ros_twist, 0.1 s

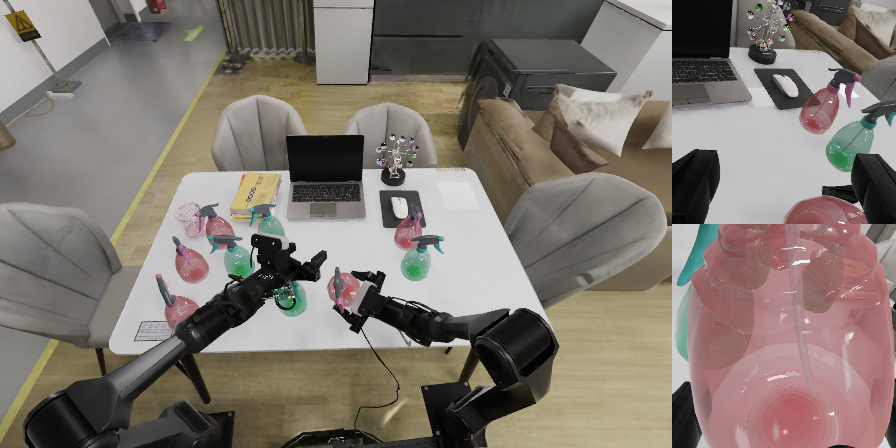R 287 -50 129, 62 72 -32, 78 -51 37, 83. L 313 49 276, 76 -56 -33, -50 -83 25, 71. Camera -115 0 864, 66 -3 -75, -5 -100 0

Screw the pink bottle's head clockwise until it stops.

right_twist: {linear: {x: 0.007, y: -0.006, z: -0.024}, angular: {x: -0.22, y: -0.17, z: -0.11}}
right_gripper: {position: 0.066}
left_twist: {linear: {x: -0.075, y: -0.042, z: -0.019}, angular: {x: 0.00, y: 0.59, z: 0.27}}
left_gripper: {position: 0.063}
